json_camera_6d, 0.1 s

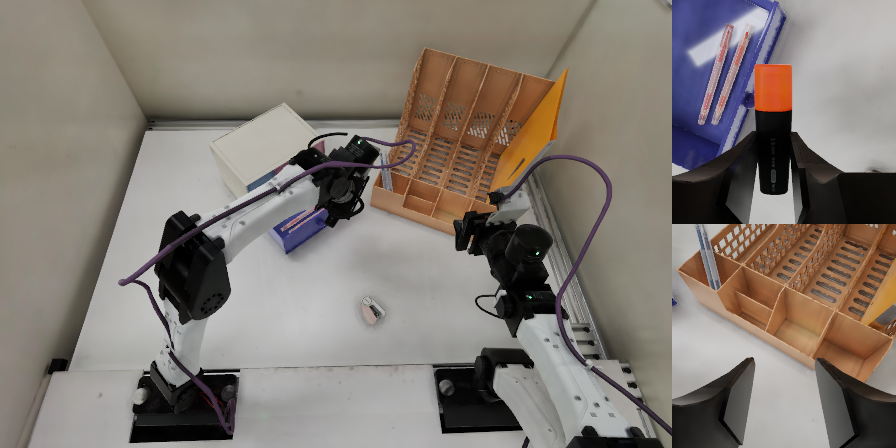R 286 -6 809, -16 -68 71, 99 -12 10, 50. L 7 -38 851, 13 1 99, 89 43 -12, 26. Camera 856, 1 -52 -86
{"right": {"position": [0.286, -0.006, 0.809], "rotation": [-0.022, -0.718, -0.695, 0.988, -0.124, 0.097], "gripper": 0.050}, "left": {"position": [0.007, -0.038, 0.851], "rotation": [0.431, -0.901, -0.054, 0.892, 0.434, -0.124], "gripper": 0.026}}

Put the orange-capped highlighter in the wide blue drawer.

{"right": {"position": [0.286, -0.006, 0.809], "rotation": [-0.022, -0.718, -0.696, 0.988, -0.124, 0.096], "gripper": 0.050}, "left": {"position": [-0.044, -0.092, 0.854], "rotation": [0.745, -0.647, -0.163, 0.612, 0.760, -0.217], "gripper": 0.000}}
